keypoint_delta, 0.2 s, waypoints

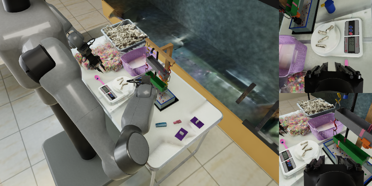R 21 860 766, -3 64 77, 100 0 4, 33. L -251 955 979, 49 87 -4, -68 36 -64, 23. Camera 1059, 0 77 63, 100 0 0

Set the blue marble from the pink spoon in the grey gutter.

R500500500505500500496500500 L474508533469507489464523488
